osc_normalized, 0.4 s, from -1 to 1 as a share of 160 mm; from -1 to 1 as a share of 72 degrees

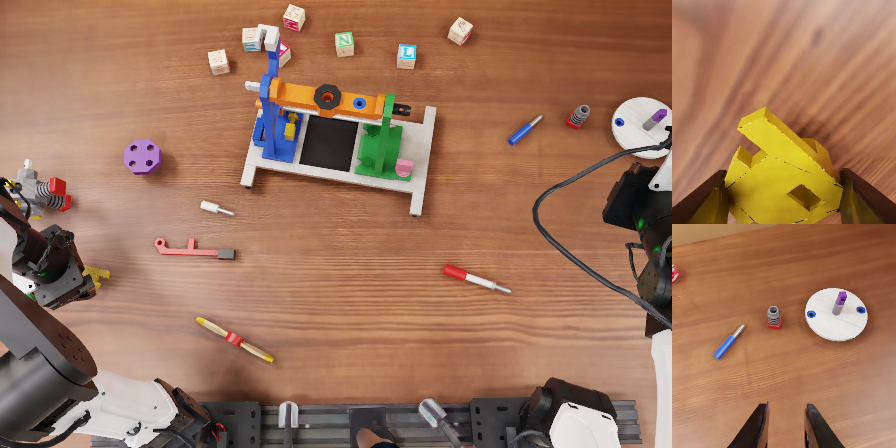R 298 -343 236, 75 -23 -62, -30 -95 -1, 18. L 217 431 44, -4 -3 -100, 87 50 -4, 52. Camera 37 35 886, 30 0 -95, -1 -100 -1

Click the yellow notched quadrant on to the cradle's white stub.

[0.000, 0.000, 0.000, 0.000, 0.000, 0.000, 0.64, 0.004, -0.001, 0.004, 0.001, -0.001, -0.003, 0.21]
